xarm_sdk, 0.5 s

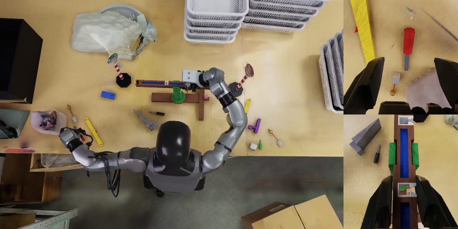R 331 -9 234, -3 66 -75, 100 4 0, 24. L 80 474 57, 15 13 -98, -67 74 -1, 60. Camera -48 9 1340, 21 2 -98, 10 -100 0
right.set_servo_cartesian([331.0, -9.4, 233.9, -179.9, -41.7, 92.1])
right.set_gripper_position(250)
left.set_servo_cartesian([80.4, 474.5, 56.9, -179.4, 11.5, -137.6])
left.set_gripper_position(621)

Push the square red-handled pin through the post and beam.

right.set_gripper_position(0)
left.set_servo_cartesian([79.1, 475.3, 28.1, -180.6, 12.6, -138.7])
left.set_gripper_position(404)
